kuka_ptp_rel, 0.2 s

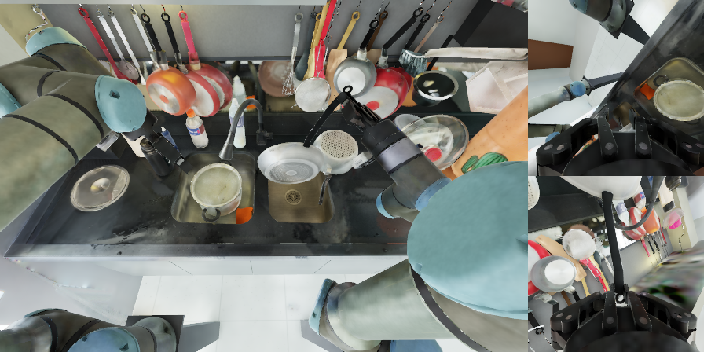R joints 58 -84 136 -242 -33 36, 536 -217 424, 89 44 10, -44 78 44, 20. L joints 78 -96 103 -87 -128 40, 394 190 330, -27 -57 -78, 65 49 -58, 45. Camera 79 0 758, 55 -2 -83, -1 -100 2

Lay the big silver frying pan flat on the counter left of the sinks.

R: PTP_REL {A1 0.04, A2 -1.52, A3 0.35, A4 1.55, A5 1.50, A6 -0.74}
R: GRIP(0.0)
L: PTP_REL {A1 -0.83, A2 2.32, A3 -1.92, A4 2.34, A5 -1.09, A6 2.61}
L: GRIP(45.1)
